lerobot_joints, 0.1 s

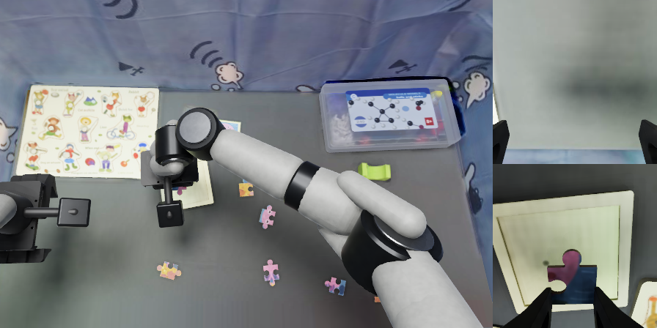R joints -48 0 -66 -69 -49 -36 -77, 405 128 52, 0 -1 -100, -10 99 -1, 27. L joints -62 91 -80 -124 -2 25 -55, 302 331 138, 0 0 -100, -100 -4 0, 89. Camera 230 -6 743, 29 -1 -96, 1 -100 1
{"right_j1.pos": -48.3, "right_j2.pos": 0.1, "right_j3.pos": -65.6, "right_j4.pos": -69.5, "right_j5.pos": -49.1, "right_j6.pos": -36.0, "right_j7.pos": -77.0, "right_grip.pos": 30, "left_j1.pos": -62.0, "left_j2.pos": 90.7, "left_j3.pos": -79.7, "left_j4.pos": -124.4, "left_j5.pos": -1.5, "left_j6.pos": 24.6, "left_j7.pos": -54.8, "left_grip.pos": 99}

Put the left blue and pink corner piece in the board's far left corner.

{"right_j1.pos": -48.4, "right_j2.pos": -3.3, "right_j3.pos": -63.7, "right_j4.pos": -64.7, "right_j5.pos": -50.8, "right_j6.pos": -39.5, "right_j7.pos": -76.0, "right_grip.pos": 25, "left_j1.pos": -62.0, "left_j2.pos": 90.7, "left_j3.pos": -79.7, "left_j4.pos": -124.4, "left_j5.pos": -1.5, "left_j6.pos": 24.6, "left_j7.pos": -54.8, "left_grip.pos": 99}
